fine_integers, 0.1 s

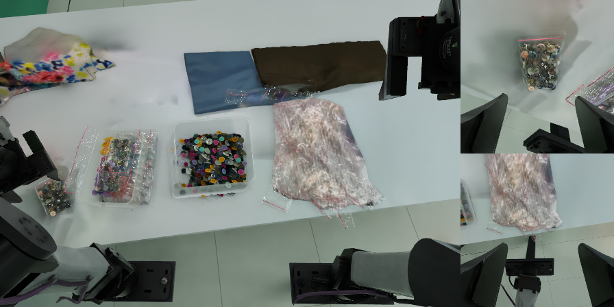R 270 -280 324, 48 -2 -87, -1 -100 2, 87. L 187 434 85, 20 14 -97, 56 -83 0, 84. Camera -16 3 701, 42 1 -91, 1 -100 0
26964,-27984,32430,30199,-77,7806,8700,18728,43439,8540,-29123,-8946,-3545,8412

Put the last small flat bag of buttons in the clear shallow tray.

26956,-27987,32432,30197,-69,7805,8700,19005,43691,7725,-28943,-9107,-3824,8449
